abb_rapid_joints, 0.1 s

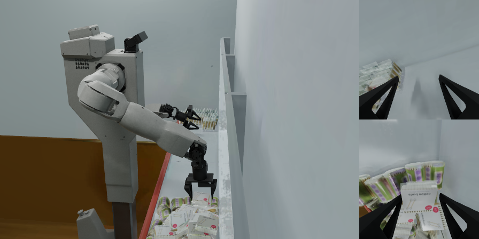R joints 43 -104 -15 92 -17 -9 54, 506 -579 91, 10 1 -100, 99 -7 10, 81. L joints -30 16 0 -133 -6 35 0, 444 255 95, 93 1 -37, -12 -94 -33, 89. Camera 547 -1812 876, -10 93 -34, 99 11 0
T_ROB_R: MoveAbsJ [43.4,-104.5,-14.7,92.2,-16.5,-9.0,54.2], vmax, fine, tool0;
T_ROB_R: g_MoveTo 81.1;
T_ROB_L: MoveAbsJ [-30.0,16.0,-0.3,-133.0,-6.2,35.2,0.3], vmax, fine, tool0;
T_ROB_L: g_MoveTo 89.3;

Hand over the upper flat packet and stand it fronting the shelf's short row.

T_ROB_R: MoveAbsJ [42.8,-105.5,-13.5,92.0,-17.1,-8.5,53.8], vmax, fine, tool0;
T_ROB_R: g_MoveTo 80.7;
T_ROB_L: MoveAbsJ [-29.9,15.9,-0.6,-133.1,-6.4,35.5,0.2], vmax, fine, tool0;
